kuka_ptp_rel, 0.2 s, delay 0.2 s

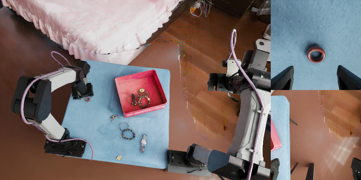R joints -14 74 90 -78 -5 -11, 278 -360 312, 47 -2 -88, -2 -100 1, 90. L joints -7 97 55 -49 0 -27, 266 275 45, -2 0 -100, 34 -94 -1, 55. Camera -104 -30 908, 46 3 -89, 11 -99 2

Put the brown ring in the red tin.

L: PTP_REL {A1 -0.02, A2 1.49, A3 -1.59, A4 3.15, A5 0.00, A6 -0.02}
L: GRIP(55.1)
